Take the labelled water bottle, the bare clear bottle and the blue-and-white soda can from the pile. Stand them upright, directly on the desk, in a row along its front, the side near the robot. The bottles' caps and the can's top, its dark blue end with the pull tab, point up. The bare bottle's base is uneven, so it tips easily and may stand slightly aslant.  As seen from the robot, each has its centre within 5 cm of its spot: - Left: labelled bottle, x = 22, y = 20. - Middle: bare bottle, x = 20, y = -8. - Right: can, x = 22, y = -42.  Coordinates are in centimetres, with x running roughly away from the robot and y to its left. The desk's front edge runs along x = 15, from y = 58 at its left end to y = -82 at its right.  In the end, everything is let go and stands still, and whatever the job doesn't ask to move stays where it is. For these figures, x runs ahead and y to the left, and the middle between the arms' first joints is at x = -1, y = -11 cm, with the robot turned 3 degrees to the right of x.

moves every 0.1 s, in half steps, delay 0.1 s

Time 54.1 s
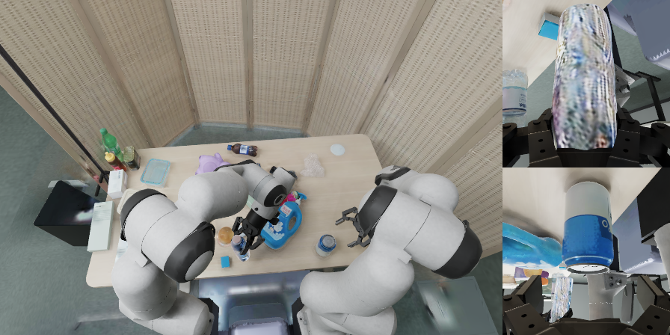C557 R581754337421554472533499406085e578630297 L481748323446559440567488427045e453631298

L518566506491494512490
L517546508494496509490
L518538510496498505490
L516534511
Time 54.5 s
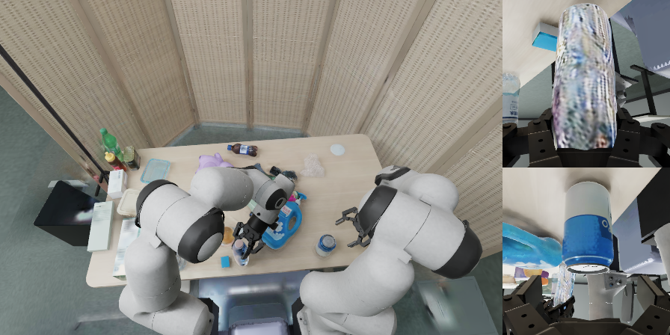C557 R581754337421554472533499406085e578630297 L481756321445554437571490430045e456635306

L516532511
L515532509
L513530510
L512532509
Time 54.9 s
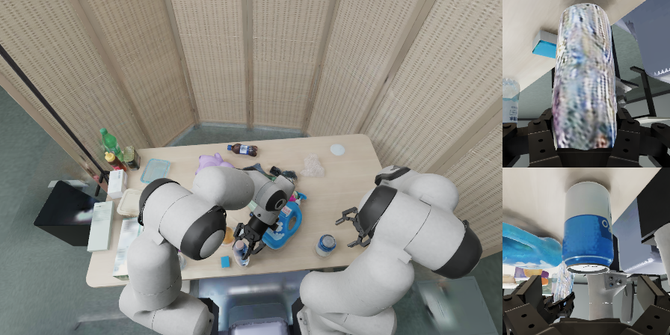C557 R581754337421554472533499406085e578630297 L482759322445555437571490430045e457636308

L512534509
L512534509
L512530509
L512524509
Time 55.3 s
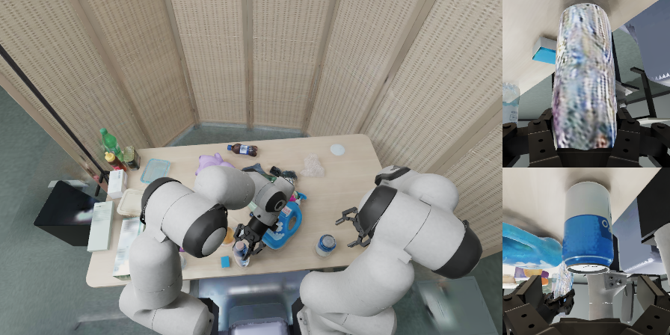C557 R581754337421554472533499406085e578630297 L482761322445555437571490430045e457637309

L512520509
L513516510
L513516510
L512514509
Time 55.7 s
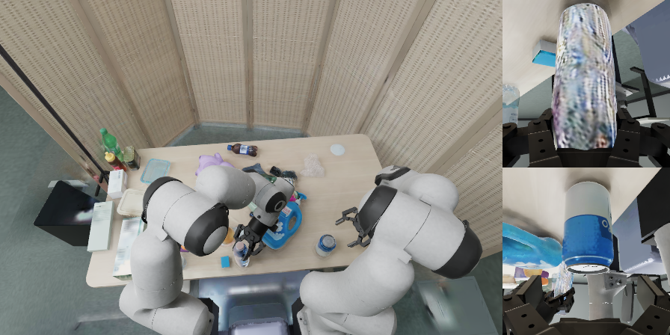C557 R581754337421554472533499406085e578630297 L482762322445554437571490430045e458638310

L511514507
L509514506
L508514505
L507514503
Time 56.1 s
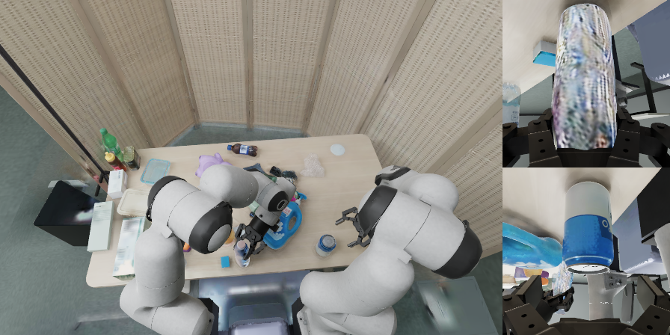C557 R581754337421554472533499406085e578630297 L483763322443551436571490430045e460640312

L506514501
L506514501
L506514501
L506514501
L506514501
L506512501
L506512501
L506512501
L504512500
L504512500502500496540
L504512500502500496540
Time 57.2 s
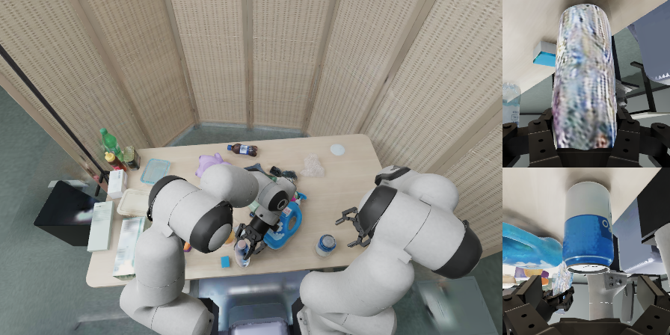C557 R581754337421554472533499406085e578630297 L483763323443551436571490430045e460640312

L504512500502500496540
L501508497499500498534
L493494493497500502522
L492486495497500502510
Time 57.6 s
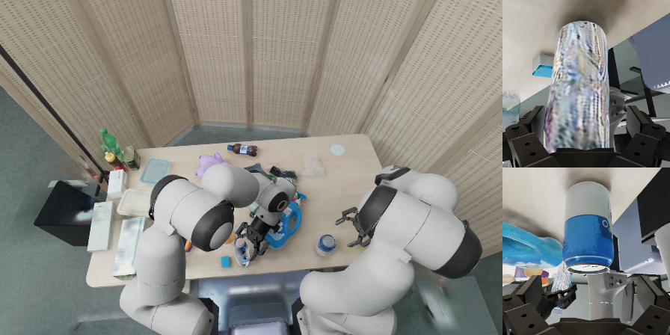C557 R581754337421554472533499406085e578630297 L484766323445553436571489430084e460641313

L493484500
L493482500
L496484500
L497486502
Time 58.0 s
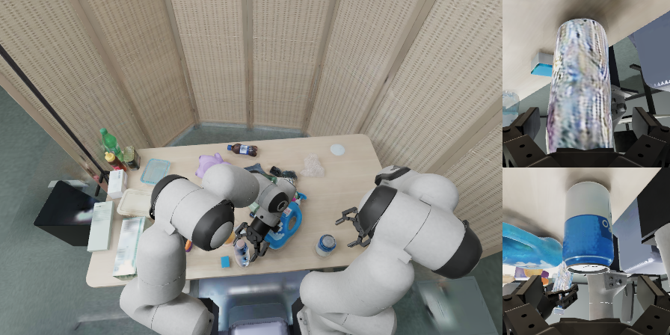C557 R581754337421554472533499406085e578630297 L484766322444552435571489430085e461641314

L497488502
L498492501
L498494501
L504484507
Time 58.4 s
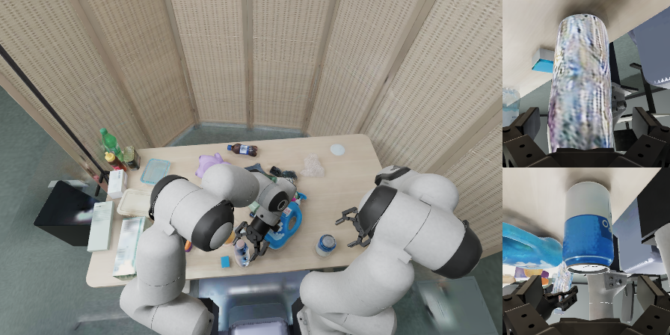C557 R581754337421554472533499406085e578630297 L484764323444552436571490430085e460641313

L510474513
L523454526
L535436537
L543426544
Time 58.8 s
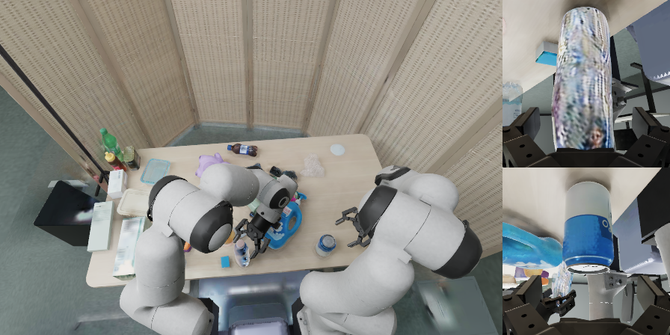C557 R581754337421554472533499406085e578630297 L485760325443552436571491430085e460640312

L549424545
L545440535
L541456524
L530480510
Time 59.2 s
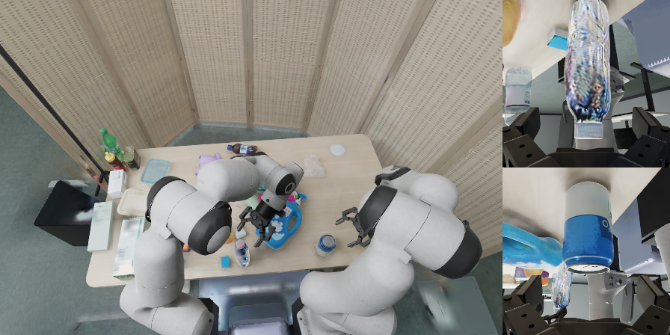C557 R581754337421554472533499406085e578630297 L490747333443553437571492430085e460639311

L522496498
L516506492
L514508489
L514508489
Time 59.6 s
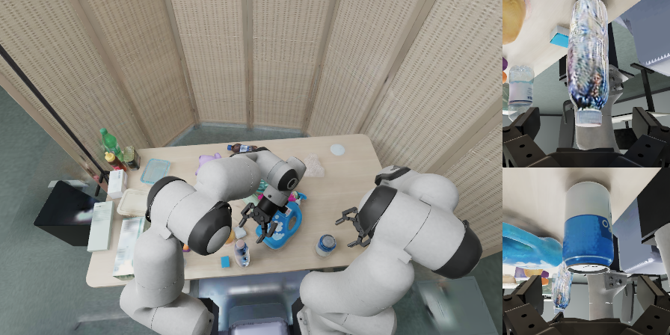C557 R581754337421554472533499406085e578630297 L491746334443553437570492430085e460639311

L514508492
L509508495
L506506499
L504504502
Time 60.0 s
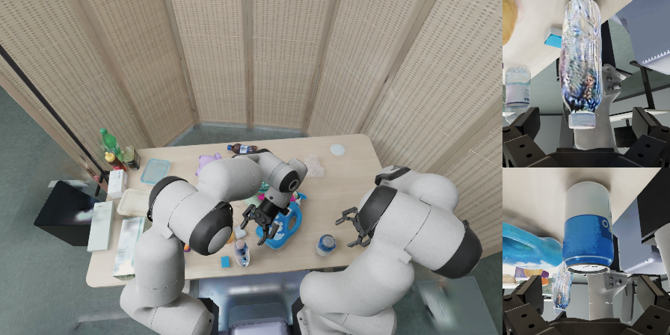C557 R581754337421554472533499406085e578630297 L492747332444552436570490430085e460640311

L503500505
L500498504
L499498503
hold
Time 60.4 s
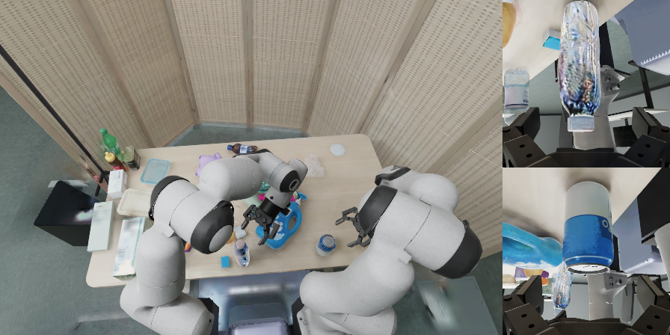C557 R581754337421554472533499406085e578630297 L493747333444552436570489430085e461640312

hold
hold
hold
hold
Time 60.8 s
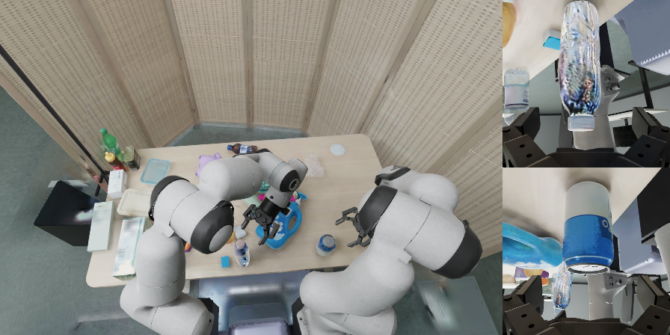C557 R581754337421554472533499406085e578630297 L493747333444552436571489430085e461640312

hold
hold
hold
hold
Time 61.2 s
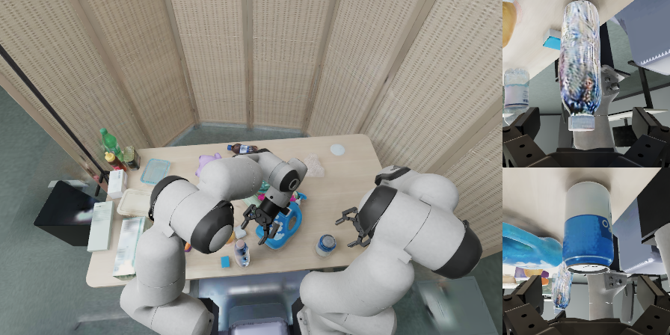C557 R581754337421554472533499406085e578630297 L493747333444552435571489430085e461640312

hold
hold
hold
hold
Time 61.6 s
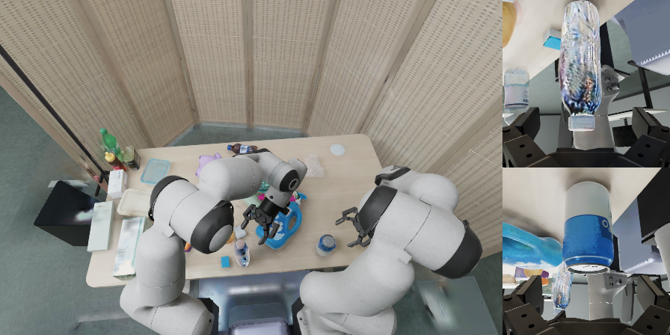C557 R581754337421554472533499406085e578630297 L493747333444552435571489430085e461640312

done
